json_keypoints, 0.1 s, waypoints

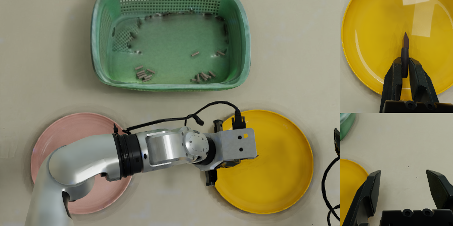R 339 -315 109, 86 26 -43, 29 -96 -1, 59. L 285 -119 44, 14 -62 -77, -98 -18 -3, 11. Camera 81 -18 927, 30 3 -95, 11 -99 0
{"right": {"points": [235.9, -347.0, 161.2, 327.9, -277.3, 109.6, 350.8, -353.4, 108.9]}, "left": {"points": [268.0, -45.0, 136.7, 269.5, -122.2, 43.5, 299.6, -116.7, 44.5]}}

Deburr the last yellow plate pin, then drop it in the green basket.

{"right": {"points": [233.4, -350.1, 161.1, 325.9, -281.0, 109.4, 348.6, -357.9, 109.3]}, "left": {"points": [268.9, -58.6, 119.5, 273.6, -136.2, 27.6, 293.2, -132.3, 27.5]}}
